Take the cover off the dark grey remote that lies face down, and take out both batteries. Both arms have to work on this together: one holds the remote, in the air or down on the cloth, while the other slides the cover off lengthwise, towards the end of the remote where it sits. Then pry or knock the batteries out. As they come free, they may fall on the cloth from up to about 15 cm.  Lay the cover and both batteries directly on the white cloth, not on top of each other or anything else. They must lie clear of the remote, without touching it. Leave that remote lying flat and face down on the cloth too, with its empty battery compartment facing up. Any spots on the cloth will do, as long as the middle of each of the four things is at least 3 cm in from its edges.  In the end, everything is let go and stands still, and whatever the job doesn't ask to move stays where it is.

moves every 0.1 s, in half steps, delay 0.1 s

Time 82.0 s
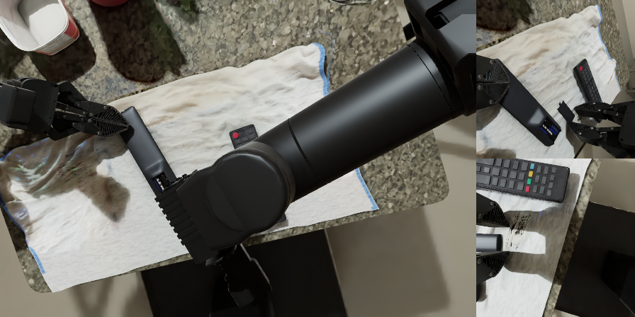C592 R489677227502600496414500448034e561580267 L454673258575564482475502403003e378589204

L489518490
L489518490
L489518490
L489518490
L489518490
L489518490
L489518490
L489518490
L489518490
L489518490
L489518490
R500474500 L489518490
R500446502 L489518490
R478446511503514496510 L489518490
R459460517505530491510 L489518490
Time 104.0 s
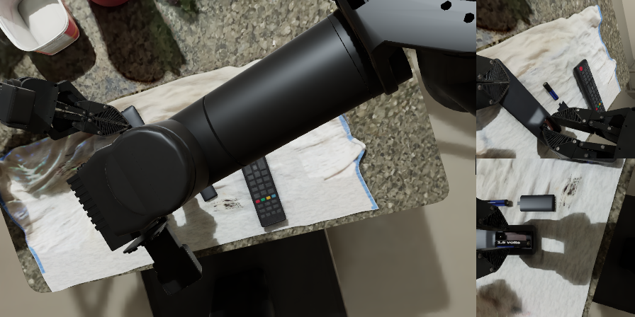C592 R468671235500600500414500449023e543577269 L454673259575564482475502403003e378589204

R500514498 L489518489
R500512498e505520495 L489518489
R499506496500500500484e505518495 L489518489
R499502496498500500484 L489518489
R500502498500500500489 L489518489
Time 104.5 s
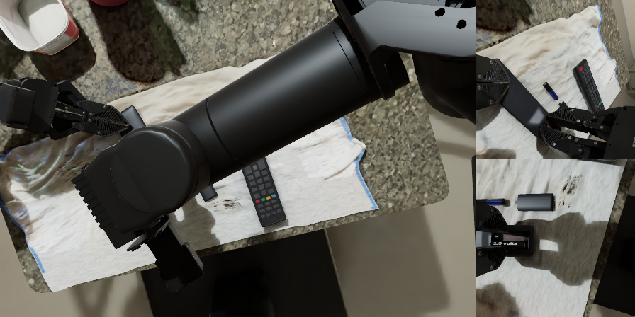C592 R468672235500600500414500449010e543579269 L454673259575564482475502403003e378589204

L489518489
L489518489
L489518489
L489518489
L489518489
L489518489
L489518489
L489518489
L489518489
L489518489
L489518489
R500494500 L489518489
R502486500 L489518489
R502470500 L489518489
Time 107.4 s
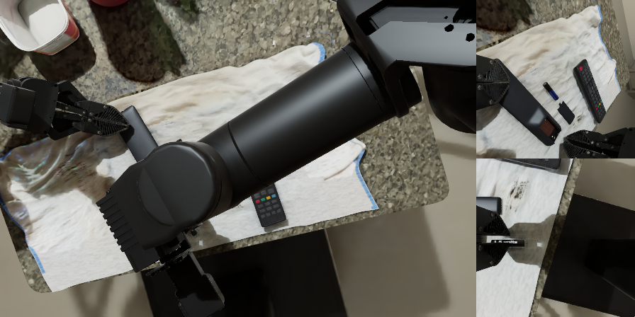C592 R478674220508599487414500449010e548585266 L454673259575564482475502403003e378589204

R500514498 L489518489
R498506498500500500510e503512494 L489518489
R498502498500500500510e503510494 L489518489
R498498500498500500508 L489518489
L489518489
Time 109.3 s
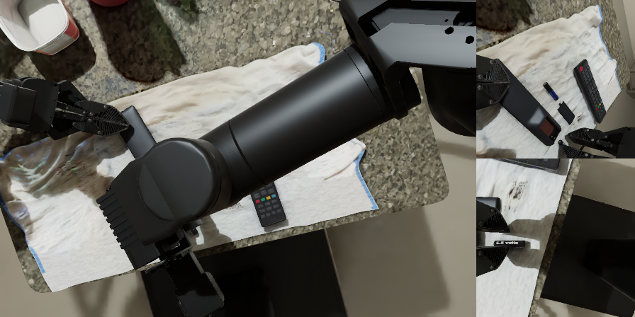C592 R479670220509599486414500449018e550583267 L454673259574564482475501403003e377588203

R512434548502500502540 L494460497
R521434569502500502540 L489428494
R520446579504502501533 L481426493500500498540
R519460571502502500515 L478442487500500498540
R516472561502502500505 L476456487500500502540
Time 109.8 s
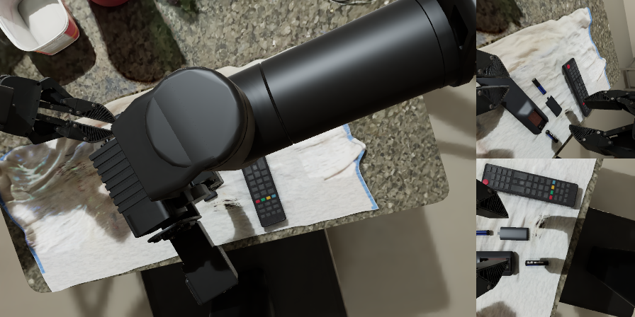C592 R483656234508599486414500448059e558573269 L452661256574564480475499403031e372582199

R511482542 L485470492502500502530
R515470552 L479456487502500500519
R525452574 L467438477500500500509
R514466560 L473456490
R503490523 L492486499
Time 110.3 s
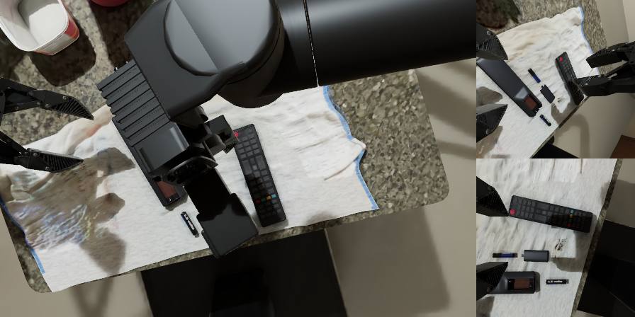C592 R487648249508599487414500449060e563567270 L446650253574565481475500403060e368577193

hold
hold
hold
hold
hold
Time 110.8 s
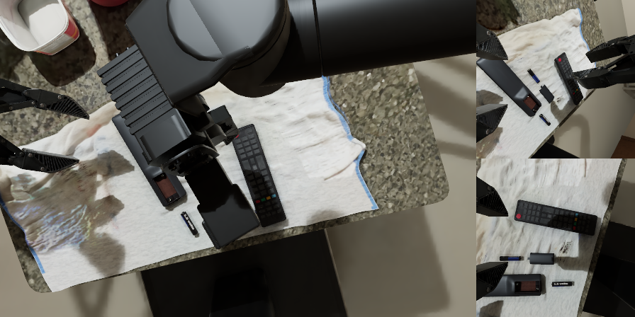C592 R487648249508599487414500449060e564566270 L446650252574564481475500403060e368576192

hold
hold
hold
hold
hold
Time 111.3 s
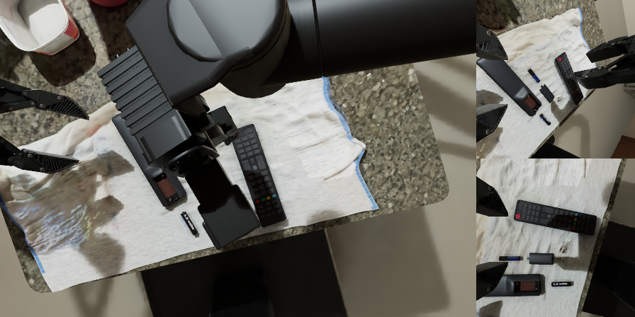C592 R487648248508599487414500449060e564566270 L446650252574565481475500403060e368576192

hold
hold
hold
hold
hold
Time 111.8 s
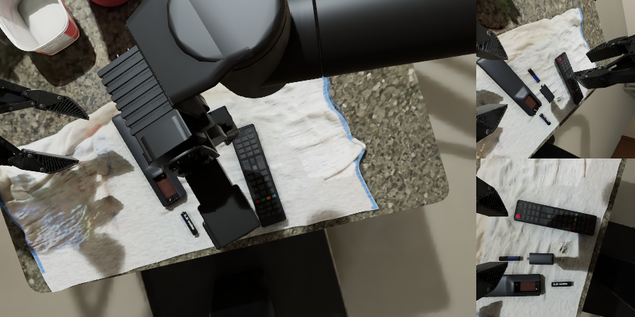C592 R487648248508599487414500449060e564566270 L446650252574565481475500403060e368576192

done
